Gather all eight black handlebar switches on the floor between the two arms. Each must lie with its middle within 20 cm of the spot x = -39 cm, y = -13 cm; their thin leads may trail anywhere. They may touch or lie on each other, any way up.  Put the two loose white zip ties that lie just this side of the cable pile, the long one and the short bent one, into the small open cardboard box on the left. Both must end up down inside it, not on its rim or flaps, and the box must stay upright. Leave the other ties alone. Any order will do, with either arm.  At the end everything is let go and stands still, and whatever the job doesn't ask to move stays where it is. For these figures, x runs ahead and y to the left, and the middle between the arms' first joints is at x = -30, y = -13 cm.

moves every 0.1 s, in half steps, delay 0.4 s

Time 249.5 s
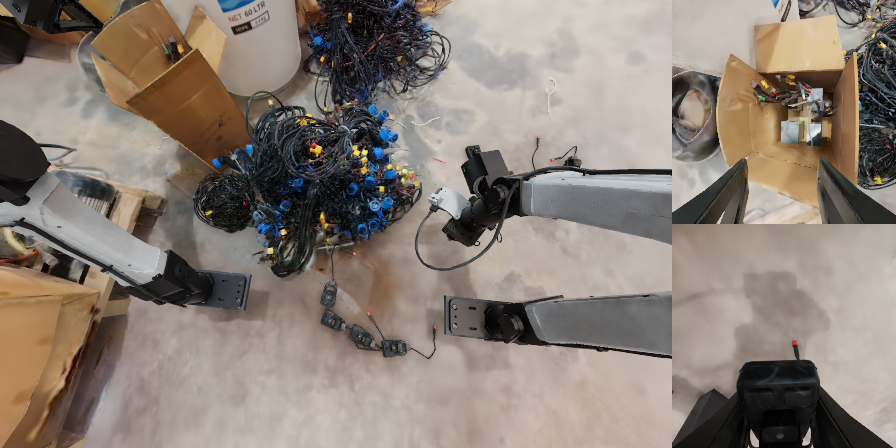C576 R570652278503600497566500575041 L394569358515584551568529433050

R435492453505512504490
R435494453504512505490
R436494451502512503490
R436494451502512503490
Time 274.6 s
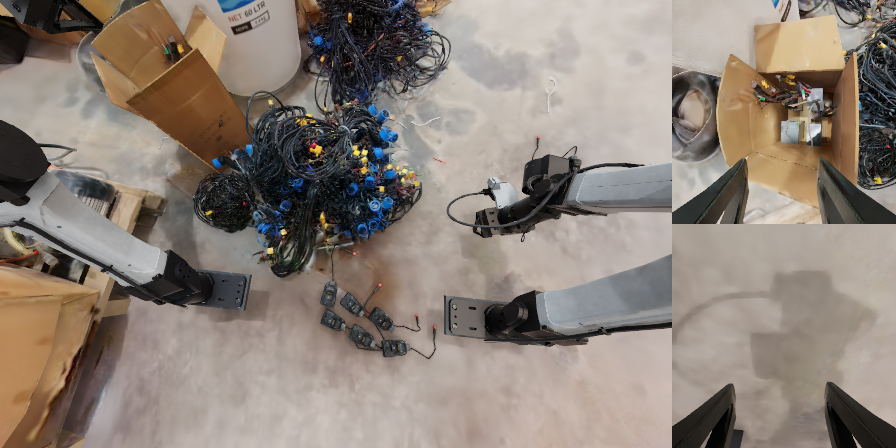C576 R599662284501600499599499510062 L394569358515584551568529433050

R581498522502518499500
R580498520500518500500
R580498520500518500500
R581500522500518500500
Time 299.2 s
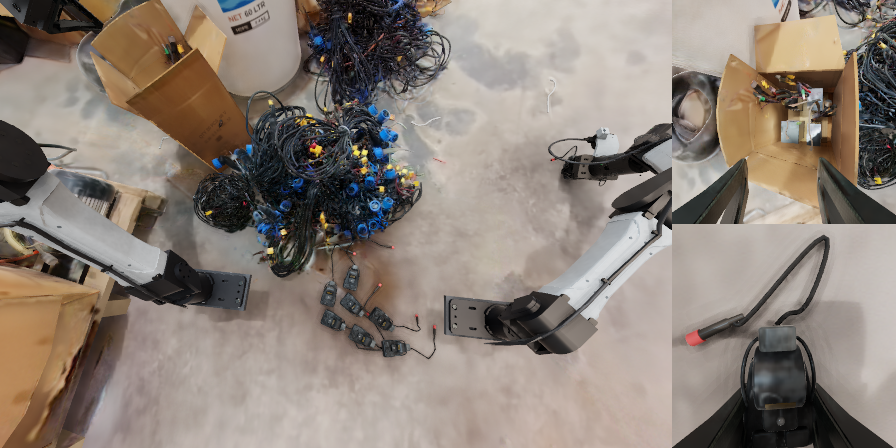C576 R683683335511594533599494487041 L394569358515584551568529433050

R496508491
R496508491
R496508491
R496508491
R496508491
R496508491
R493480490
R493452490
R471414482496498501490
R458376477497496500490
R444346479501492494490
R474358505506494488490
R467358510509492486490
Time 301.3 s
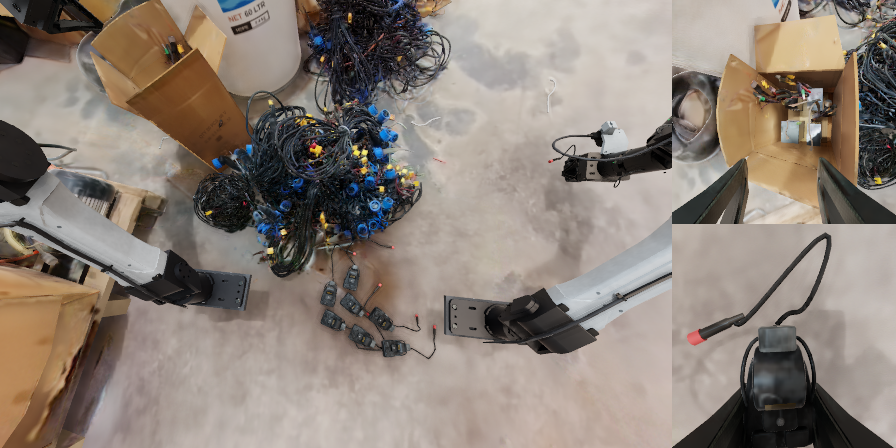C576 R662661323503596527600498494041 L394569358515584551568529433050

R429452478507490492490
R429454478507490492490
R425456476505490494490
R425458476505490494490
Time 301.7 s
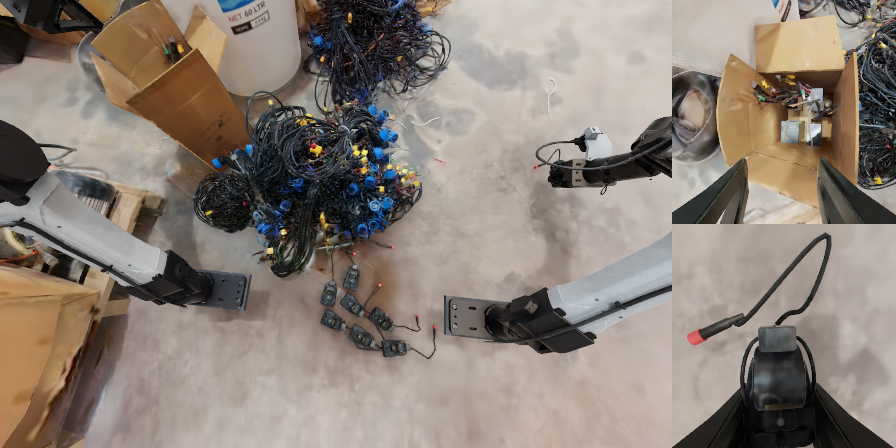C576 R648659317501596527600499500041 L394569358515584551568529433050

R425460476505490494490
R426462475505490494490
R426464475505492494490
R425466473506494495490
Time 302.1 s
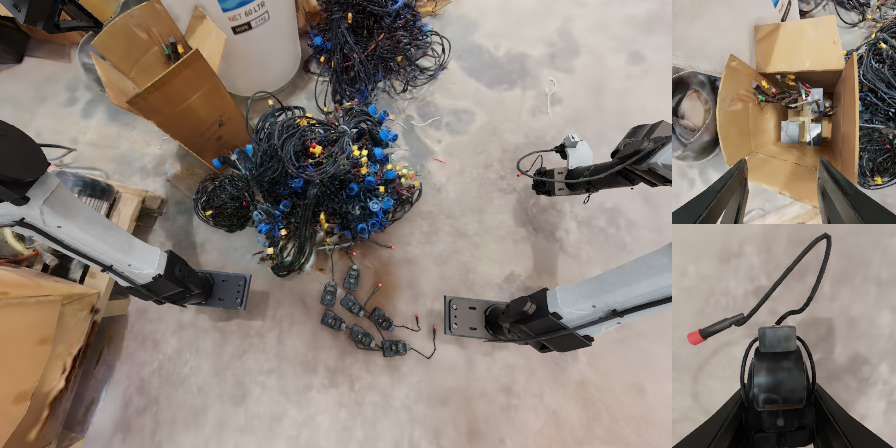C576 R634657311499596527600499507041 L394569358515584551568529433050

R427468472506494495490
R426470471506494495490
R427472472506496495490
R427472472506496495490
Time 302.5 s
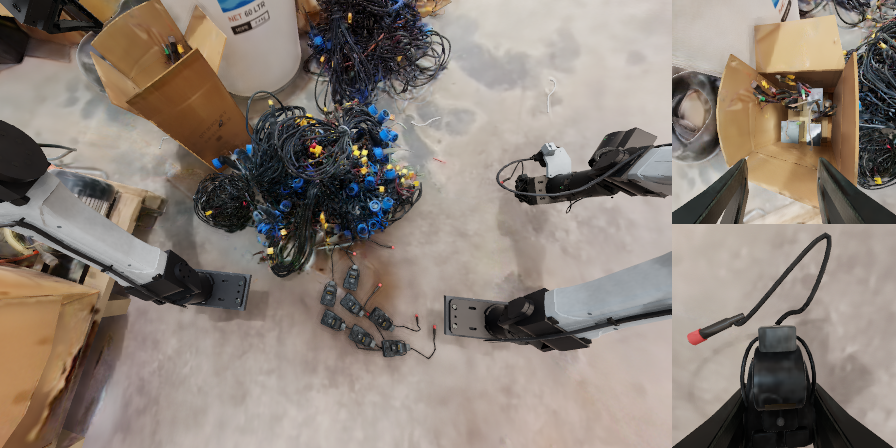C576 R620656306497596526599499515041 L394569358515584551568529433050

R427474472506496495490
R427476469505496496490
R427478469505496496490
R427480469505498496490
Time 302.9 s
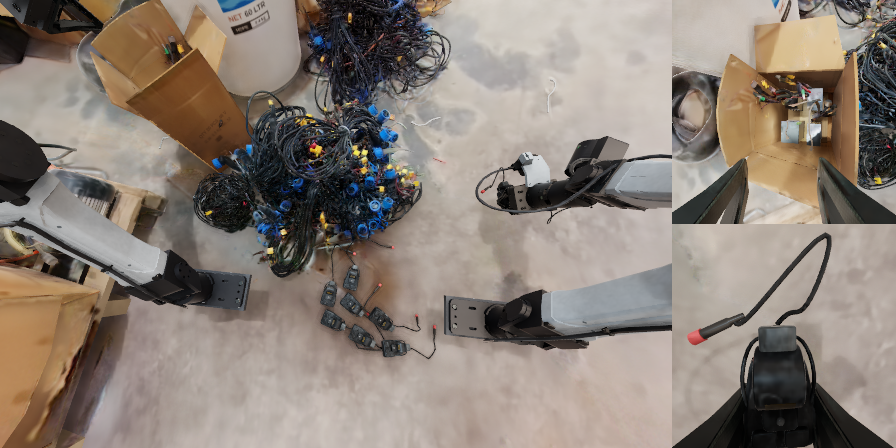C576 R607655300495596526598499521041 L394569358515584551568529433050

R428482471508498497490
R428482471508500497490
R427484472506500498490
R426484478506500498490
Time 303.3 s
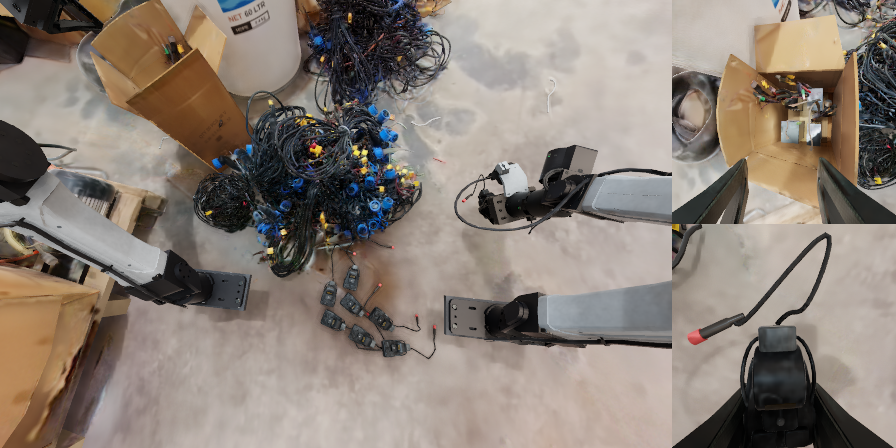C576 R595654295494597525596499527041 L394569358515584551568529433050

R427484482506502498490
R426486485507502500490
R426486485507504500490
R427486482507504500490
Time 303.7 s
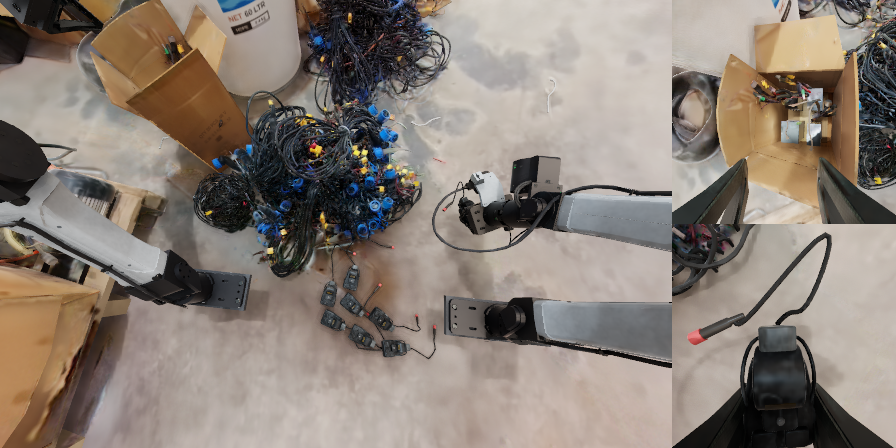C576 R581654290492597525594499534041 L394569358515584551568529433050

R427486479507504500490
R430486477507504500490
R432486473508504501490
R434486469510506500490
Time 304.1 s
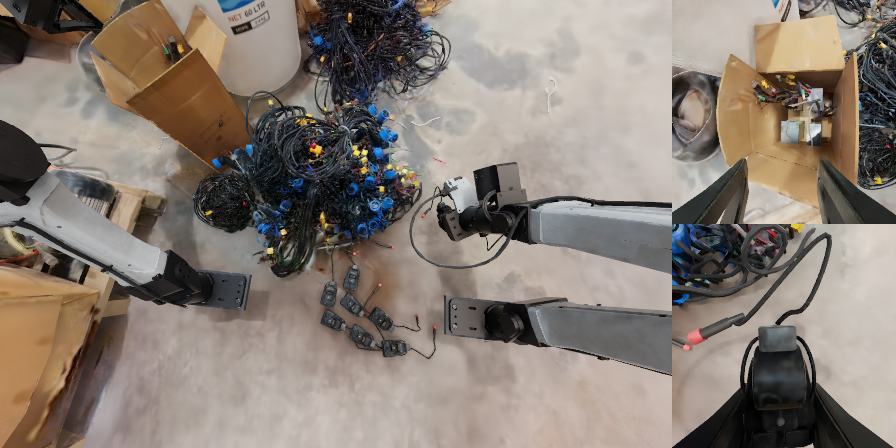C576 R567654287490597524591499541041 L394569358515584551568529433050

R437486465510506500490
R440486463510506503490
R443486457510506503490
R444486455510506503490
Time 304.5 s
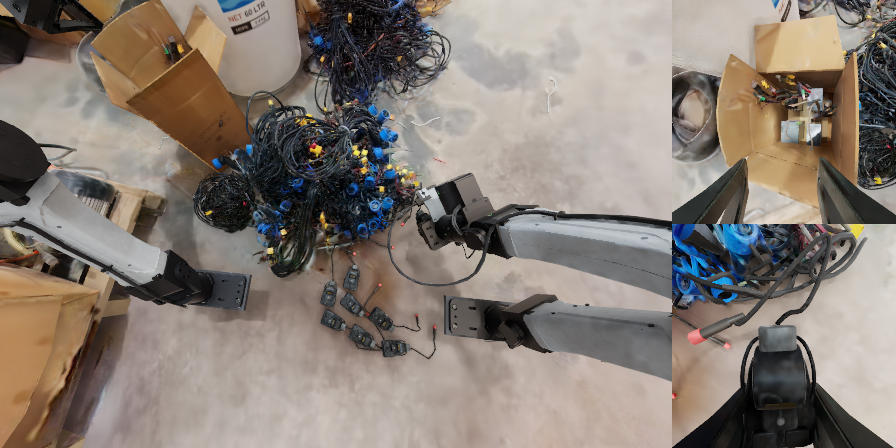C576 R552654280489597523588499547041 L394569358515584551568529433050

R449486451510506503490
R450486450510506503490
R455488446508506504490
R458488444508506504490
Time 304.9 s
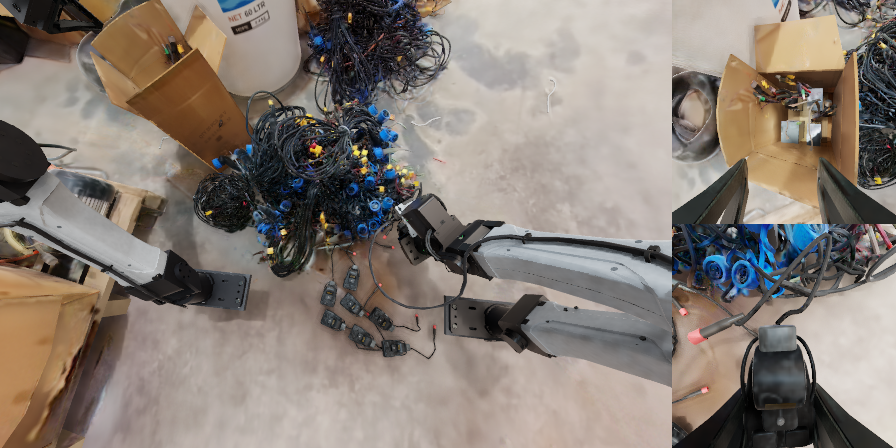C576 R542654273488597523586498551041 L394569358515584551568529433050

R463494443508506504490
R466500441508504504490
R474514445508506504490
R478524447509506506490
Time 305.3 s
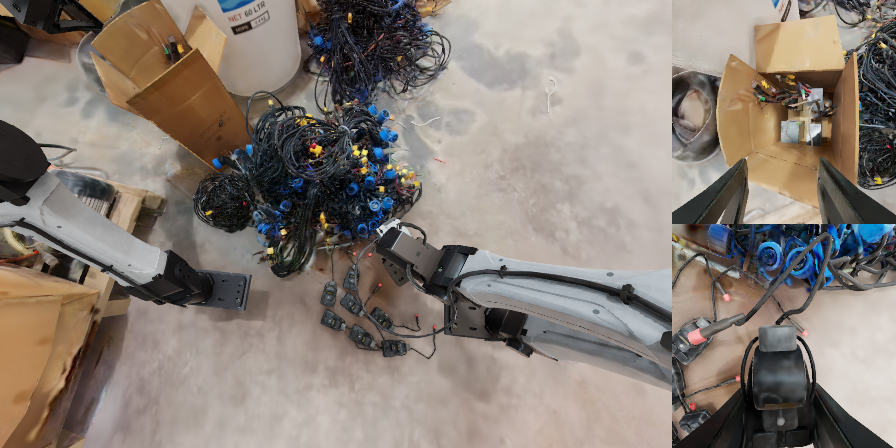C576 R532653262486596524583498556041 L394569358515584551568529433050

R491538452509506506490
R505546454508506504490
R520556463508508501490
R522556473507508500490
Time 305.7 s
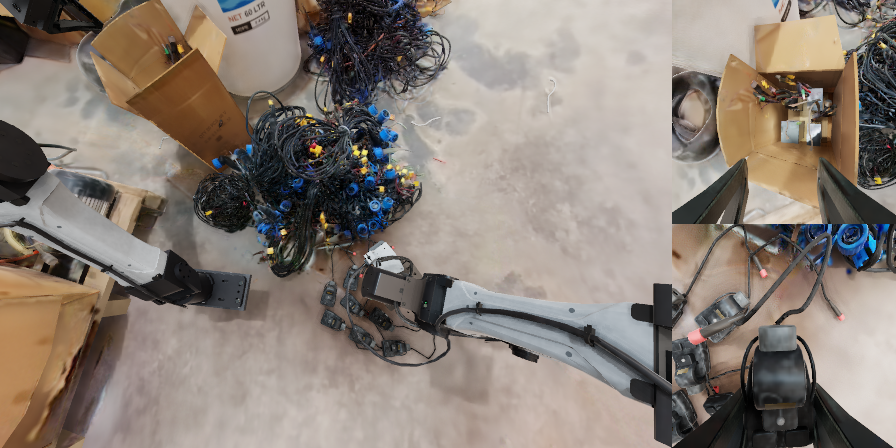C576 R527656250485596523580498560041 L394569358515584551568529433050

R520540487507510500490
R517532500507510500490
R509528506510508503490
R510526507508506501490
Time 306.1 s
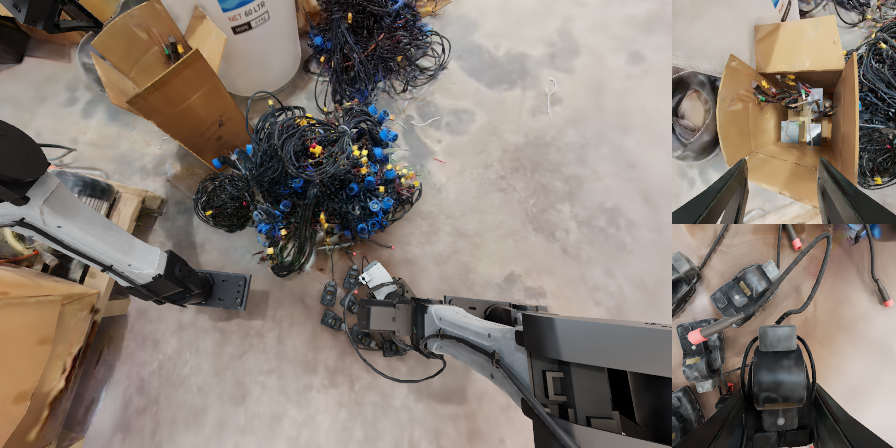C576 R524666241482595524578499563041 L394569358515584551568529433050

R510520507508504501490
R503510508508504501490
R502506509508504501490
R497504510508504504490
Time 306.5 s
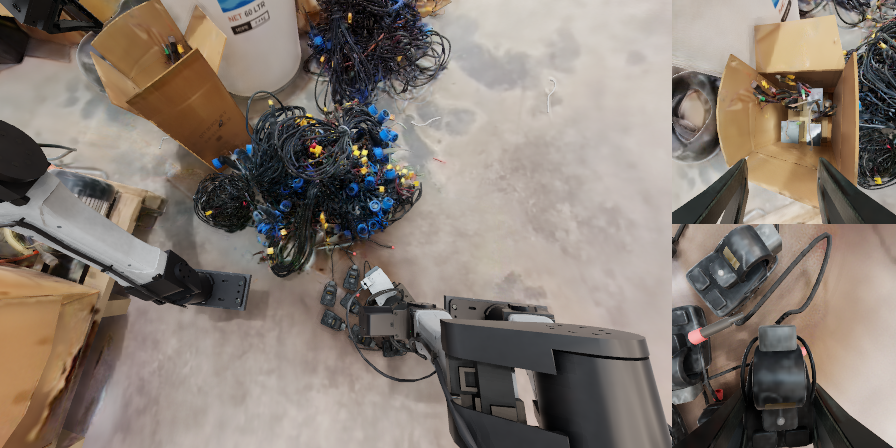C576 R526674239483596524579499561041 L394569358515584551568529433050

R490504510508504507490
R490504510508504507490
R492506509509504506490
R492500509508504504490
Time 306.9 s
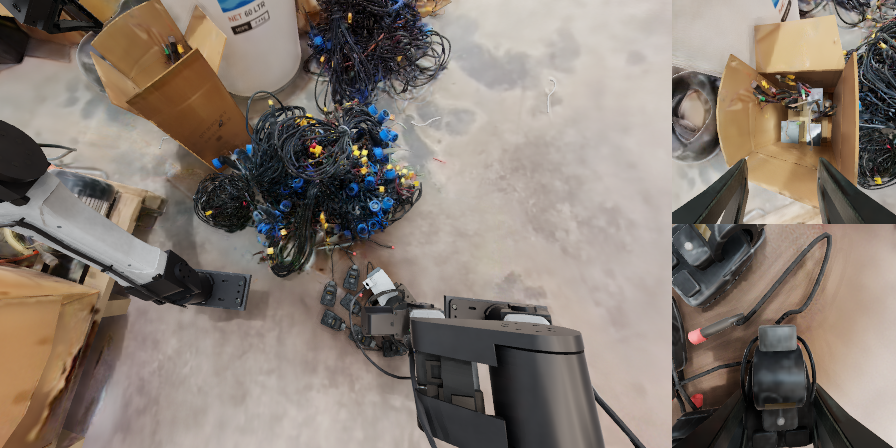C576 R528678239485596524579497561041 L394569358515584551568529433050

R492494509508504504490
R492490509506504505490
R492490509506504505490
R493490510506504505518
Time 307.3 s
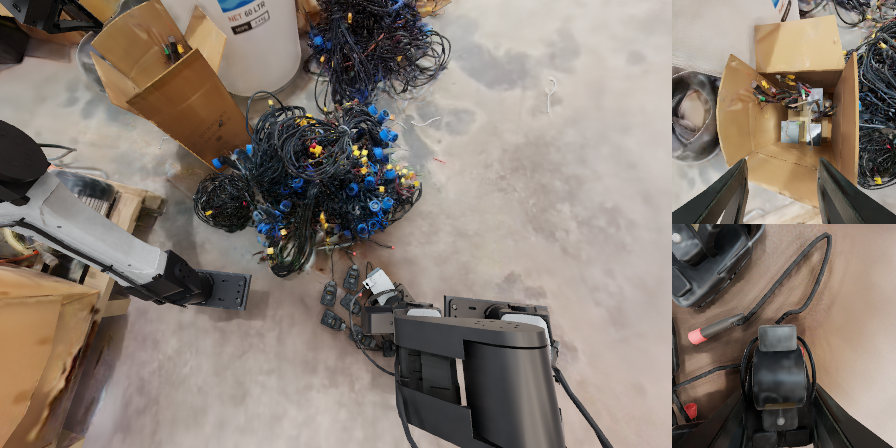C576 R528681239484596525579497561041 L394569358515584551568529433050

R492488509506504505518
R494490509506502505516
R494490505505502504500
R497492502
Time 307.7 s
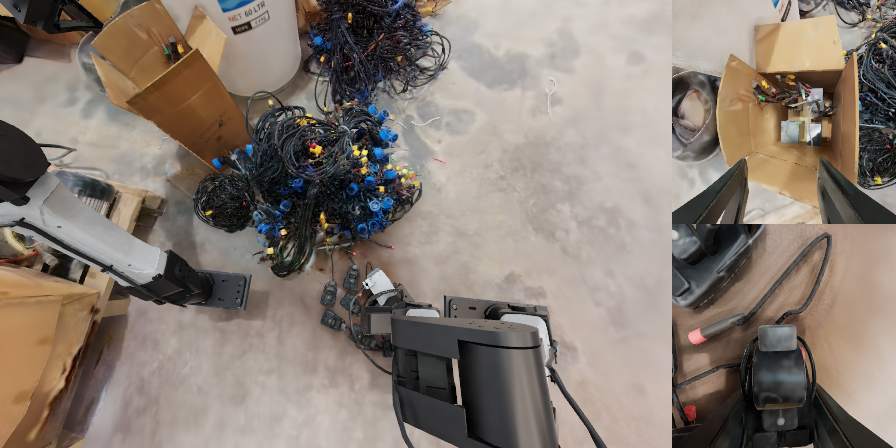C576 R528681239484596525580497561042 L394569358515584551568529433050

R498494501
R500494500
R500496500
hold
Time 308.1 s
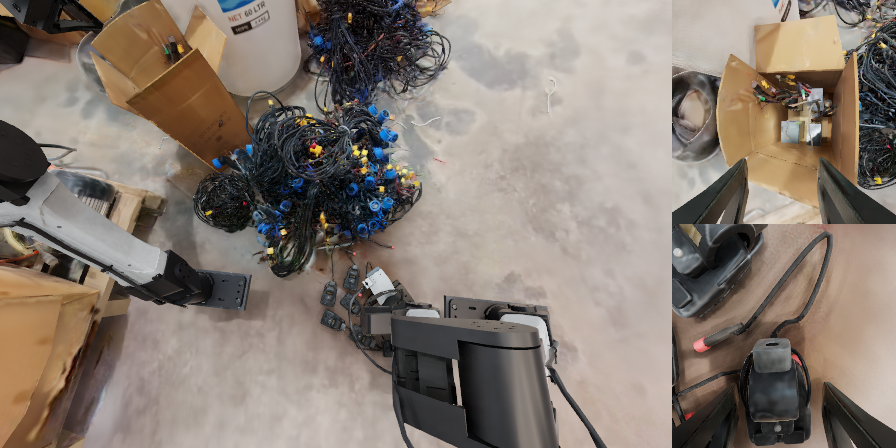C576 R527681240483595528580497560058 L394569358515584551568529433050

R504500499
R504500499
hold
hold
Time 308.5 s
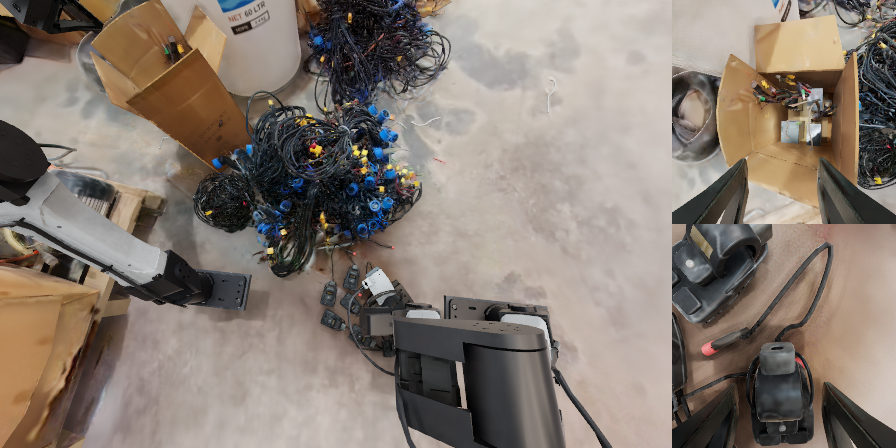C576 R526680240482594528581498559058 L394569358515584551568529433050

hold
R500474497496500498500
R500446497494500495500
R490406497489500498500
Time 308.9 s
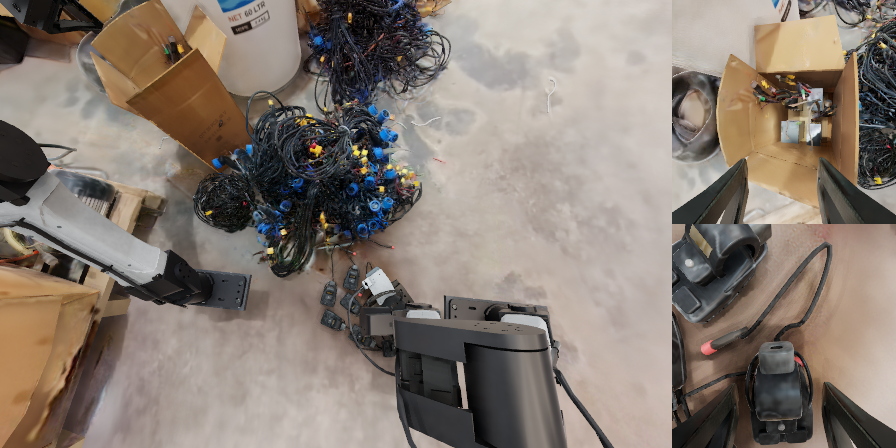C576 R526680240482594528580497559058 L394569358515584551568529433050

R484386495484498499500
R476380495482498503508
R465382493482498503508
R462396493484498505520
R462406493484498505517
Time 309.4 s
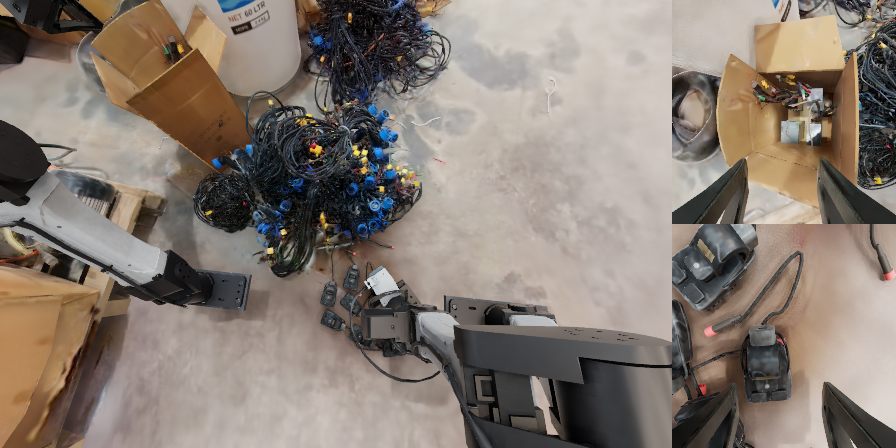C576 R531666240491596526580491559058 L394569358515584551568529433050

R468424494485498506524
R468436494486498505516
R472460493489498506507
R474480495492498506500
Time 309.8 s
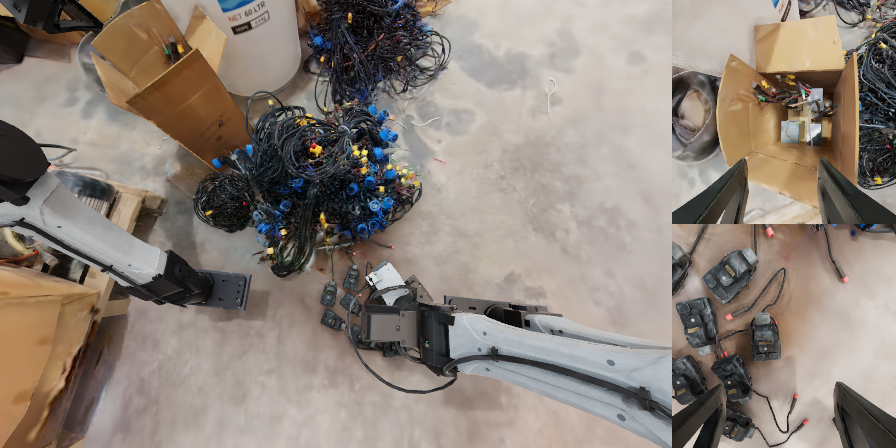C576 R530648240495598521581492559082 L394569358515584551568529433050

R479490496492498506500
R480492497494498505500
R482492499494498505500
R482492499494498505500
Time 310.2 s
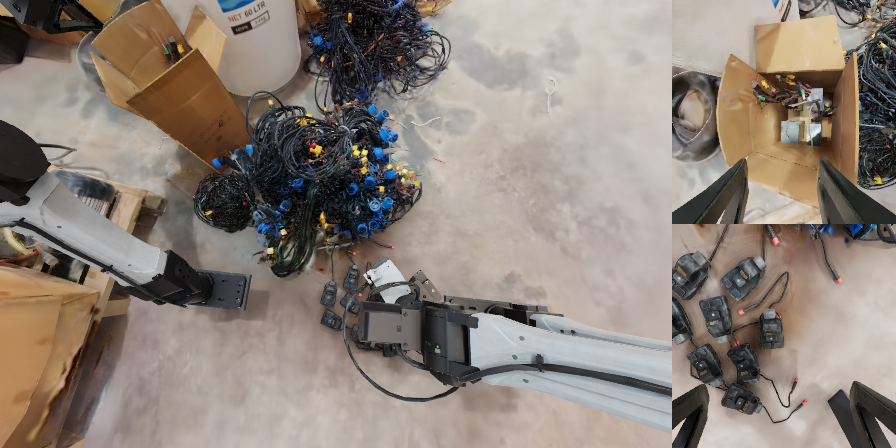C576 R529641239494598518580494559098 L394569358515584551568529433050

R485494496
R490496497
R496500498
hold
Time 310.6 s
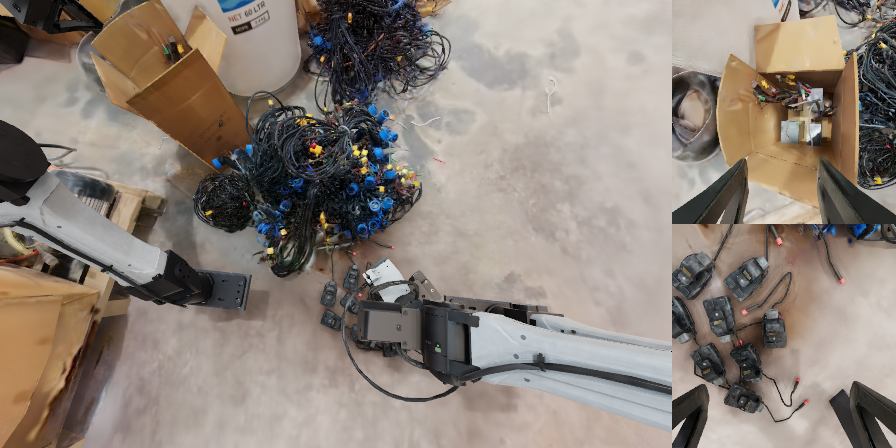C576 R528640239493598516580496559098 L394569358515584551568529433050

hold
hold
hold
hold
